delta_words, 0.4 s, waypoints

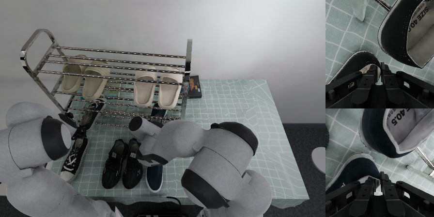R -24 1009 426, 31 95 11, 79 -32 52, 8. L -475 1007 475, 20 97 16, 88 -25 41, 6. Camera 1091, -1 83 55, 100 1 0

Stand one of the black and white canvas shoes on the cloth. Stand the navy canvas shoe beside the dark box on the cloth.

R right 1 down 16 away 1 tipaway 0 close 7 L right 1 down 12 away 1 tipaway 0 close 6
